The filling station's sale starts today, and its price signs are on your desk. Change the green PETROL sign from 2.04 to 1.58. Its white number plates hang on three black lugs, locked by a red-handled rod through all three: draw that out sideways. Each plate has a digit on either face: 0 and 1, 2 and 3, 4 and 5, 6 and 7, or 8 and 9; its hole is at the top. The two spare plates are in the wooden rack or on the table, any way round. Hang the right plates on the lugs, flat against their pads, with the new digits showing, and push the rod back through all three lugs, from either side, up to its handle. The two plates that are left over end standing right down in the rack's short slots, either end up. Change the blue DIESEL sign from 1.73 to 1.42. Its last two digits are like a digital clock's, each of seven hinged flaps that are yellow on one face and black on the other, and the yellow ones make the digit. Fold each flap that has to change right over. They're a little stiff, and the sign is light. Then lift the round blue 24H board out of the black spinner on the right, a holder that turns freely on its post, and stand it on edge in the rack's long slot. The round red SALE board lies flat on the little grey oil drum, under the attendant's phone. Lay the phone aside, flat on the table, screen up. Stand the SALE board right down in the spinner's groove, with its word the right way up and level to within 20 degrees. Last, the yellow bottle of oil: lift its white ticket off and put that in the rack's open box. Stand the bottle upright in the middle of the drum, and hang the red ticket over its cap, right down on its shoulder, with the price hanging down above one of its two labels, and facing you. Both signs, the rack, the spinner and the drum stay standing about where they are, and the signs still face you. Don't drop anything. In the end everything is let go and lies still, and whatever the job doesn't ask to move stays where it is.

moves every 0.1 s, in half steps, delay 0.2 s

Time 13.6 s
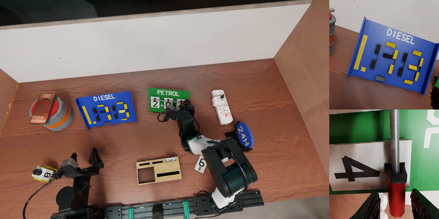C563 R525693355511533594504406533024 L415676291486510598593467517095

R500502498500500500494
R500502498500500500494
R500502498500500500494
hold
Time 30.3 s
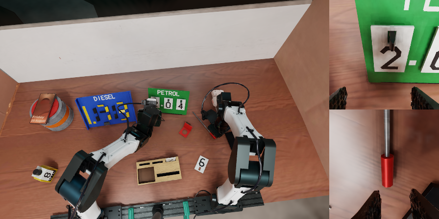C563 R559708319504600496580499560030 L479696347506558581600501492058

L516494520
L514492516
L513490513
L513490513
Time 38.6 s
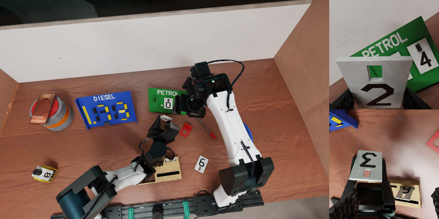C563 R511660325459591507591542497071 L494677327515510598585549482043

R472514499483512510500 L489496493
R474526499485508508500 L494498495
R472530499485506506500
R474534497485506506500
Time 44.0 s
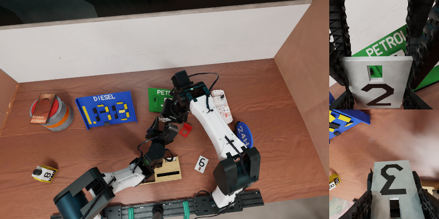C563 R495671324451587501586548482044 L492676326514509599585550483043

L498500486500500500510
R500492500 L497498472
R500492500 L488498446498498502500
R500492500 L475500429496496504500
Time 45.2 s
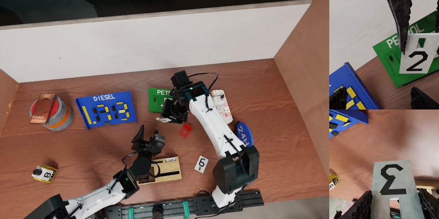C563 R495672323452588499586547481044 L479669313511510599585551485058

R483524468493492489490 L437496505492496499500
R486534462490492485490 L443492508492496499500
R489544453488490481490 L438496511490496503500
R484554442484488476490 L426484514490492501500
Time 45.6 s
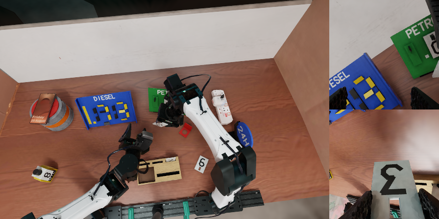C563 R492673318455589495589543485044 L467666314506514599584552488058

R491554451484490478490 L444482512492496497500
R497558449484490476490 L446482512490496497500
R500564446485490472490 L440478514490494497500
R499568437483488470490 L428466514490492495500
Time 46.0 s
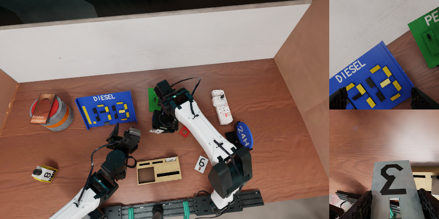C563 R488675311463592489593536490044 L454664314500520598584553489058

R502560448485490474490 L446462512495494493500
R507558451485490472490 L449462511495494491500
R510558447487488470490 L443464508491494493500
R509560439487486468490 L427462506489490493500
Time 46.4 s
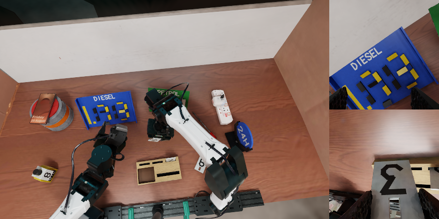C563 R485680304472595483596527496044 L442662314494526596584553491058

R510554449489490475490 L447460506495494491500
R514554449489490473490 L453466511495494489500
R518552450489488471490 L454478513491494491500
R518552446489486469490 L452482515491492491500
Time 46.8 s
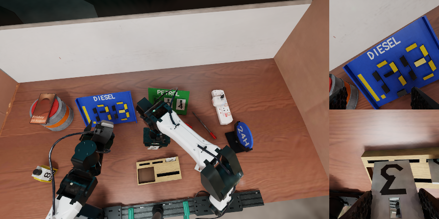C563 R484684296483596479598518503044 L431658314487532594586551494058

R519548454491488471490 L462484516493494493500
R520550468494494477490 L480490514493498493500
R518552478496496481490 L493494511494500495500
R520552482494498483490 L499494510
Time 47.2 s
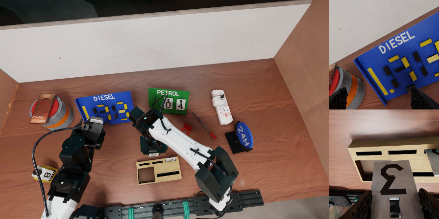C563 R484688289494597476599509510044 L423656314483536592587549497058

R516548486496498485490 L497496510
R514548485496498485490 L497496510
R514546483495498487490 L497496510
R514546485495498487490 L497496508
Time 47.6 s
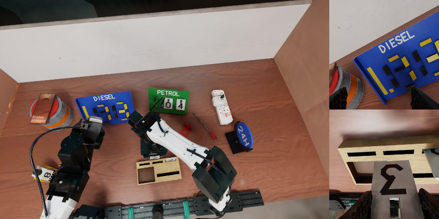C563 R484691288498597476599505511044 L423656315484537592588548496058

R516544486495498487490 L498496504
R515538488495498487490
R515534488495498489490
R515530490495500489490
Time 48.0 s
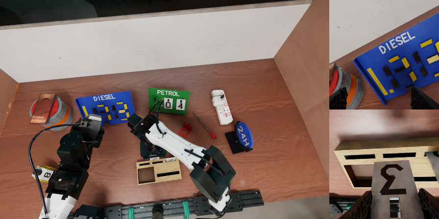C563 R484694287499597476599504512044 L423655316484538591588547496058

R515530490495500489490
R515528490495500489490
R515528490495500489490
R513524491497500492490
R509514495
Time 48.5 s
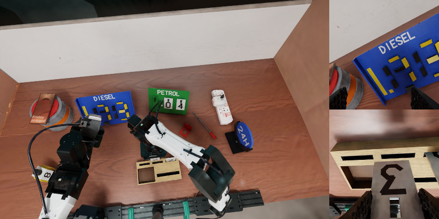C563 R485695286501597475599502513044 L423655316484538591588547496058

R504504498
hold
hold
hold
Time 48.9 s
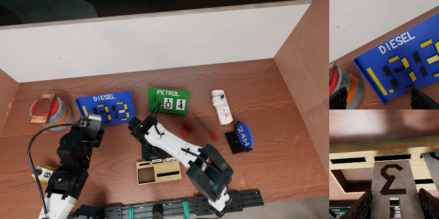C563 R486698285504597474599499513044 L423655316484538591588547496058

R500506498498500498490
R500510498496500498490
R502516498494500495490
R502516498494500495490
R502516498494500495490
R502514498
R500510498
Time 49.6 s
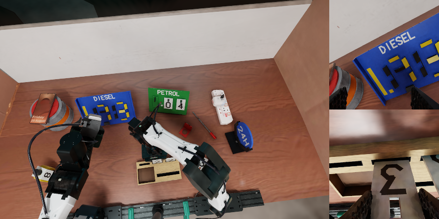C563 R487700285507596472599497513044 L423655316484538591588547496058

R502510496
R502506496
R502502496
R502502496
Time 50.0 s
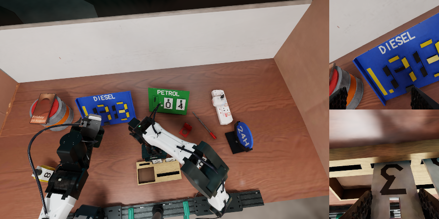C563 R487701285507596472599496513044 L423655316484538591588547496058

R502502496
R502502496
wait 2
R500506500500500502490
R500512500502498504490
R502514500504498504490
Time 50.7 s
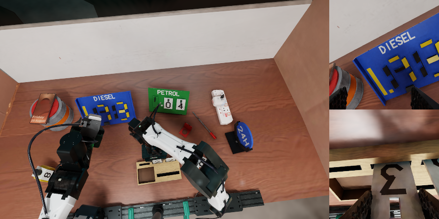C563 R487702285507596472599496513044 L423655316484538591588547496058

R502512498505500507490
R502504498504500504490
R502504500
hold
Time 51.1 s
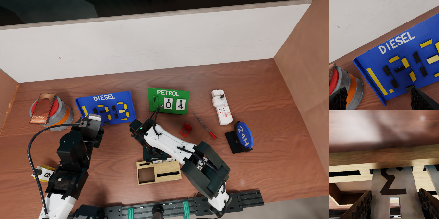C563 R487704285506596473599498513044 L423655316484538591588547496058

hold
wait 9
R500498504502500502514
R497494506502500502510
R497480512502500502506
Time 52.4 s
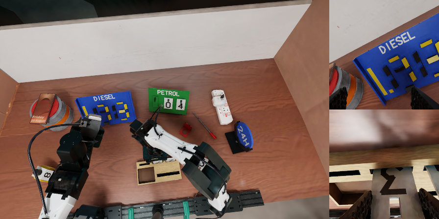C563 R487704285505596474599498513045 L423655316484538591588547496058

R496464516
R495446532
R491430549504500504500
R498438578509502507500
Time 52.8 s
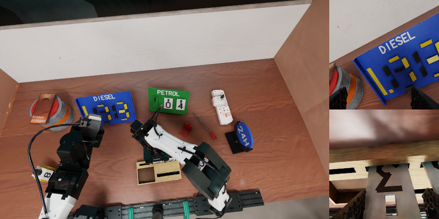C563 R488703284507596472599496513053 L423655316484538591588547496058

R504454595515502508500
R513464600517502508500
R514470578515500506500
R514470580520500504500
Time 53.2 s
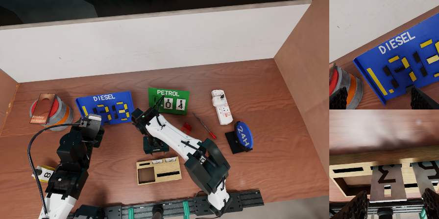C563 R488696294505596473600498510053 L423655316484538591588547496058

R513470588524500505500
R513468604526502503500
R514472590524502503500
R514472590526504501500
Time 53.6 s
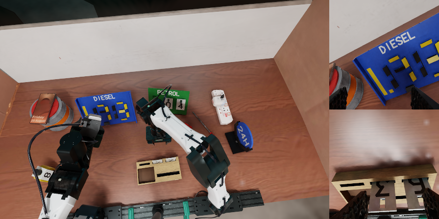C563 R490693305502598480600499508053 L423655316484538591588547496058

R514470592528504501500
R517468606532506501500
R514472590528506501500
R516470590528508499500
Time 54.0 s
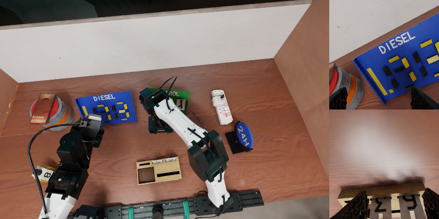C563 R492692316501599489600499504053 L423655316484538591588547496058

R514466596532510499500
R516462608536512500500
R519464589530510499500
R523458587530512497505
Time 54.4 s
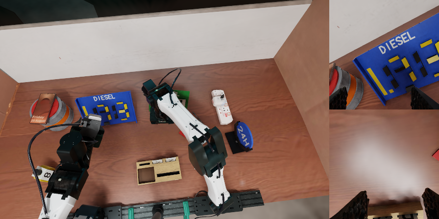C563 R494690329501600501600499500053 L423655316484538591588547496058

R523456585532512497505
R523454585534514500500
R524456575530514499500
R522460561524512499500
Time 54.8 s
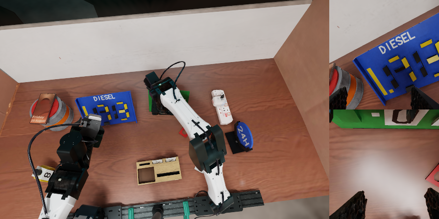C563 R496688340501599513600499496058 L423655316484538591588547496058

R516472554520510498500
R515482550516508498500
R515486546516508500500
R515486544514508500500
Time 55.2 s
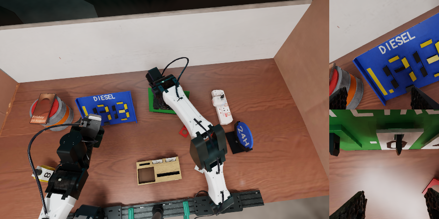C563 R497686346503598521600499492058 L423655316484538591588547496058

R516482538514508500500
R516486536512506499500
R514486538514506500500
R514488534512506499500
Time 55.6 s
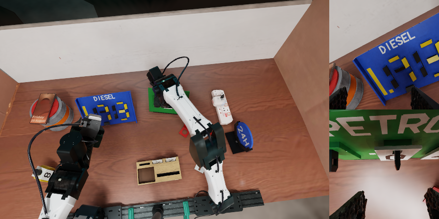C563 R498687350503597524600499491058 L423655316484538591588547496058

R515488528510506499500
R516488520506506497500
R514488518506504497500
R514486518506504499500
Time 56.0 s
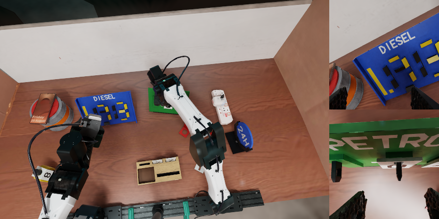C563 R498687352503596527599500490058 L423655316484538591588547496058

R514484518506504499500
R510484515506504499500
R505484513506502499500
R499488508
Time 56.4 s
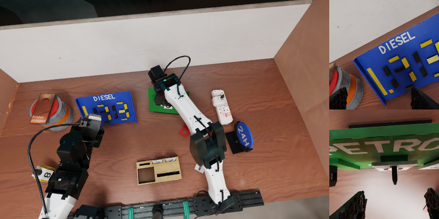C563 R500687353504596527599499489058 L423655316484538591588547496058

R500494502
hold
hold
hold
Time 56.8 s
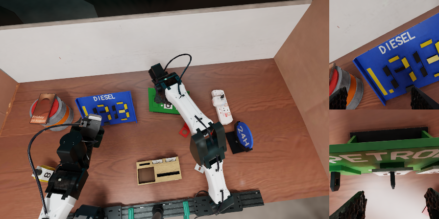C563 R500686355505595530599499488058 L423655316484538591588547496058

R500516500
R502530502498500500500
R504540502
R506542497492502497500
R508540499492502499500
R506536503
